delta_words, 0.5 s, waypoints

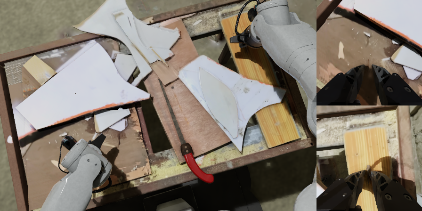R 288 1069 427, -3 98 17, 99 1 14, 17. L -219 1065 76, -21 96 18, 63 0 78, 17. Camera 1100, 0 98 21, 100 0 0

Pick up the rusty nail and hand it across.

R right 4 away 1 tipaway 0 open 1 L down 5 tipaway 0 open 1
